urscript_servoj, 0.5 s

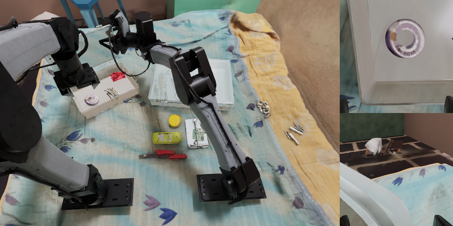R joints 27 156 129 24 -49 0, 555 219 193, 23 97 -4, 97 -23 -4, 61. L joints 7 97 74 -58 -12 -22, 334 287 144, 13 22 -97, 51 -85 -12, 72. Camera -34 -3 603, 49 -4 -87, -5 -100 1
servoj([0.4792, 2.7267, 2.2499, 0.4152, -0.8588, -0.0051]) # right
rq_move(97) # right
servoj([0.1255, 1.6960, 1.2993, -1.0111, -0.2034, -0.3876]) # left
rq_move(68) # left

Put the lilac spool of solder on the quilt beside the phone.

servoj([0.4768, 2.8659, 2.4478, 0.4529, -0.9033, 0.2755]) # right
servoj([0.1205, 1.7860, 1.3168, -0.9411, -0.2294, -0.4003]) # left
rq_move(67) # left
